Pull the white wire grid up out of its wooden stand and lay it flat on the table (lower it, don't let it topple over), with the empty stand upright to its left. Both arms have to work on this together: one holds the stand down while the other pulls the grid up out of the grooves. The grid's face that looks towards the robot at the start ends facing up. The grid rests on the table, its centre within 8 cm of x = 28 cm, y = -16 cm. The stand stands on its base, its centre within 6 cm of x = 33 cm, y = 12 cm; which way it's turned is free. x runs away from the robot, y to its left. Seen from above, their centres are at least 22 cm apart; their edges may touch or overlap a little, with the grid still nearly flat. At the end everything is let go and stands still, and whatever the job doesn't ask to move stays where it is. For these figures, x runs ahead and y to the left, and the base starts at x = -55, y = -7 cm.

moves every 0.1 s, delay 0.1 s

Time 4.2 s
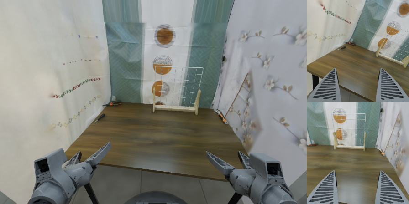C529 R570602334500539592600499501119e548557173 L439599336500535594594469512119e455557173 E500530

B521509497
B521509498
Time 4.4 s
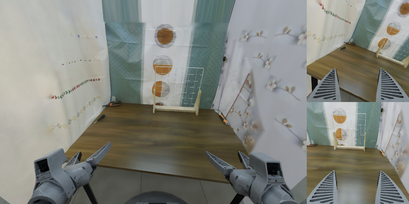C529 R570602334500539592600499501119e548557173 L439599336500535594594469512119e455557173 E500530

B521509498
B521509498
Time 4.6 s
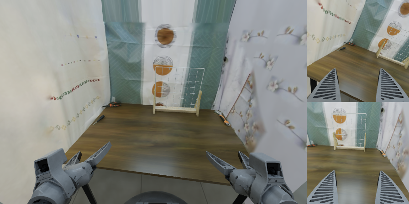C529 R570602334500539592600499501119e548557173 L439599336500535594594469512119e455557173 E500530

B521508497
B521508497
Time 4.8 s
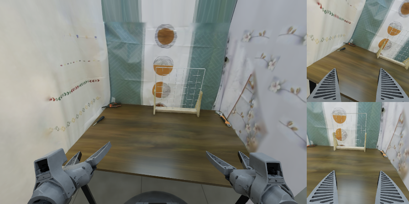C529 R570602334500539592600499501119e548557173 L439599336500535594594469512119e455557173 E500530

B521508497
B521509498
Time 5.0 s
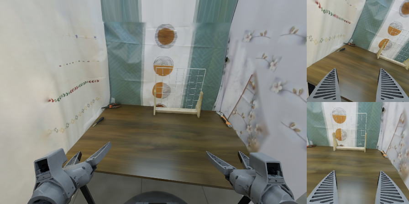C529 R570602334500539592600499501119e548557173 L439599336500535594594469512119e455557173 E500530

B521509498
B522509498
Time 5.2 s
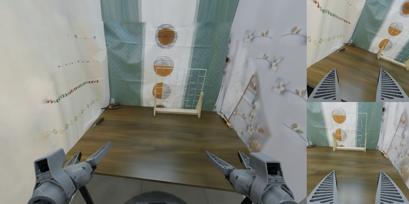C529 R570602334500539592600499501119e548557173 L439599336500535594594469512119e455557173 E500530

B522509497
B522509497
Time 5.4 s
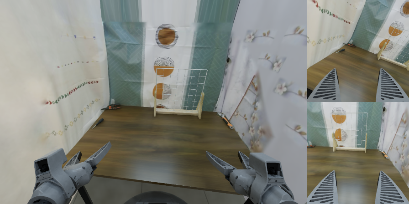C529 R570602334500539592600499501119e548557173 L439599336500535594594469512119e455557173 E500530

B521509497
B521508498
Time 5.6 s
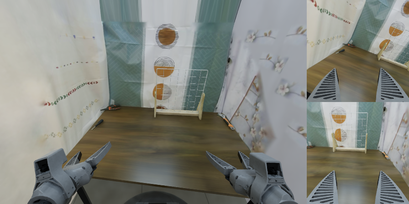C529 R570602334500539592600499501119e548557173 L439599336500535594594469512119e455557173 E500530

B521508498
B521508498
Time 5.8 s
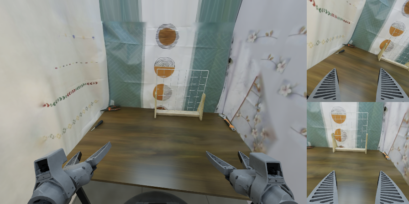C529 R570602334500539592600499501119e548557173 L439599336500535594594469512119e455557173 E500530

B521509497
B521509497
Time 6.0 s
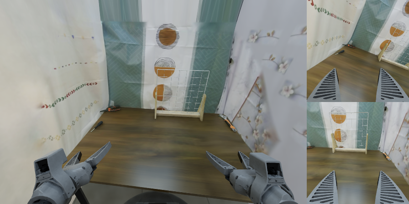C529 R570602334500539592600499501119e548557173 L439599336500535594594469512119e455557173 E500530

B521509497
B521509498
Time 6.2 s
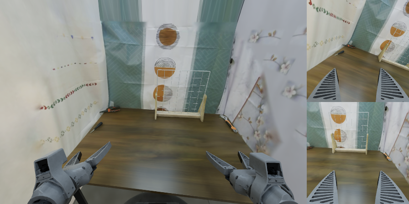C529 R570602334500539592600499501119e548557173 L439599336500535594594469512119e455557173 E500530

B521509498
B521509498
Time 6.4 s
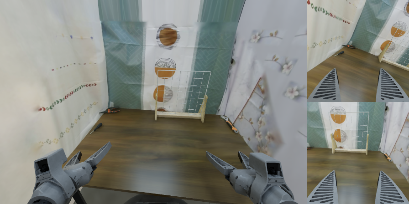C529 R570602334500539592600499501119e548557173 L439599336500535594594469512119e455557173 E500530

B521509497
B521508497
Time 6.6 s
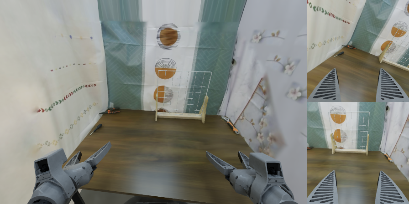C529 R570602334500539592600499501119e548557173 L439599336500535594594469512119e455557173 E500530

B521508497
B522508498
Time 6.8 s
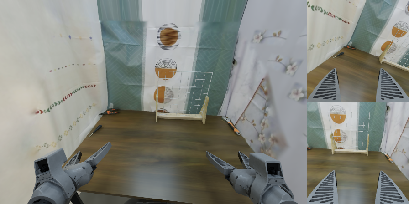C529 R570602334500539592600499501119e548557173 L439599336500535594594469512119e455557173 E500530

B522509498
B522509497
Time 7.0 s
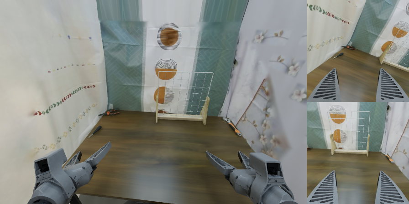C529 R570602334500539592600499501119e548557173 L439599336500535594594469512119e455557173 E500530

B517508498
B512506499
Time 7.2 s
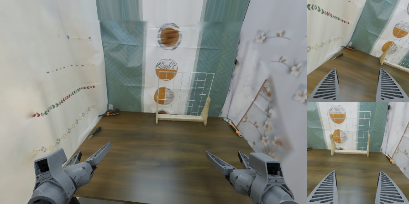C529 R570602334500539592600499501119e548557173 L439599336500535594594469512119e455557173 E500530

B507504499
hold
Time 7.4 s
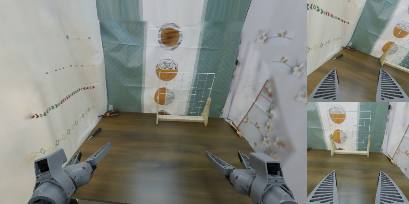C529 R570602334500539592600499501119e548557173 L439599336500535594594469512119e455557173 E500530

hold
hold
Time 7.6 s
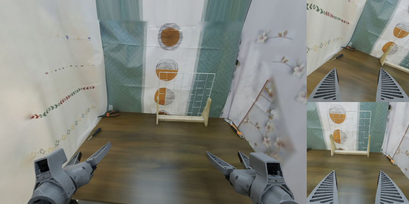C529 R570602334500539592600499501119e548557173 L439599336500535594594469512119e455557173 E500530

hold
R499499504501499498500 L502500505
R499499507501499497500 L503501509
R498498517503497493500 L507503521500502502500e473528515
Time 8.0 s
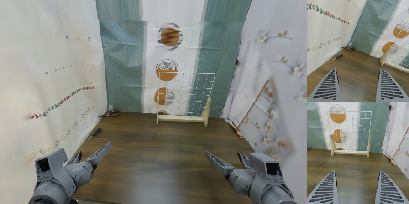C529 R570602335500539592600498501119e549558173 L439599337500534594594469512119e454559174 E500530

R496498524504496489500 L510504531500502503500e463541526
R494496531505494486494 L516502542501504504491
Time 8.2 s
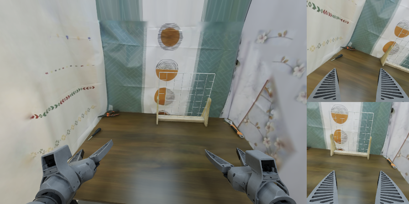C529 R569602338500537593600492503119e551561175 L440601341499535594595470512119e450565177 E500530

R493495535506493484494 L518501548501504503491
R493494537507493483495 L516501550501503504492
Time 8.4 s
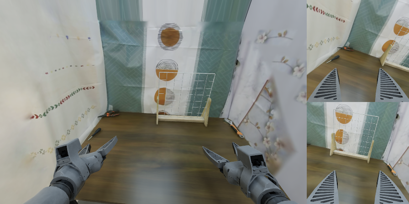C529 R568601344500534594598481507114e556567179 L444602349501535594596472509111e444574185 E500530

R493494537507494484500 L516500550501503504500e482543559
R493494537507494484500 L515500550501503504493e483536560
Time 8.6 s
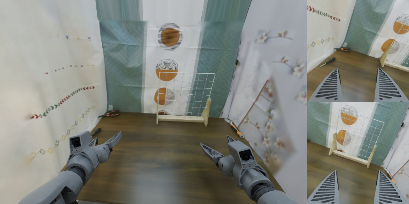C529 R567601351499530595595469510111e562574183 L447603359502535594596475508107e442584196 E500530

R494495538507493483500 L516500551501504504495
R494494537507493483494 L516501548501504504493
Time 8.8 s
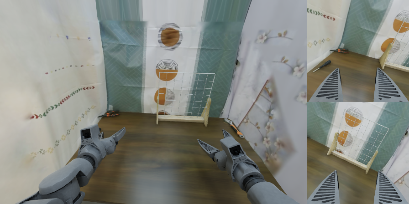C529 R566600358498526597590458513110e567579189 L450604368503535594597477505102e439591208 E500530

R493492537507493483494 L516502547501503504495
R493492538507493484495 L518503543500502504493
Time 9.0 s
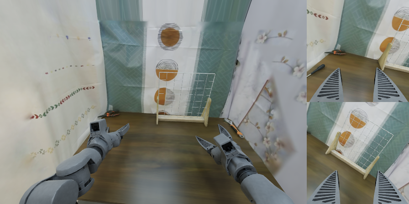C529 R565600365496522597584447515105e572583196 L454605377505535594598479503097e438595219 E500530

R493492538507493484500 L520503540500503504500
R493493537507493483500 L522504537501503504493
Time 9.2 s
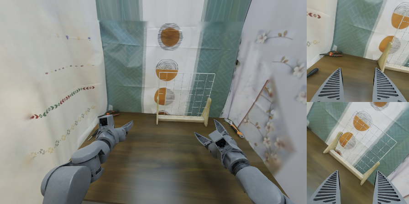C529 R564599373494518598576437516103e577587202 L458606386506535593598482501092e438598228 E500530

R492493537507493483500 L524506534501502504495
R492493537507493483495 L526506531501502504493
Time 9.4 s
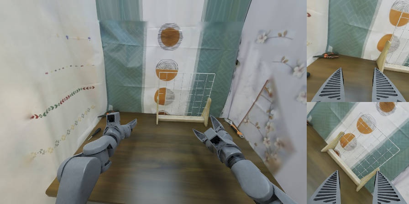C529 R563598380492515599568428517102e581589209 L463608392507536593599484499087e438599236 E500530

R493493537507494483495 L527507528500503504500
R494493537507494483495 L530507525500503504493
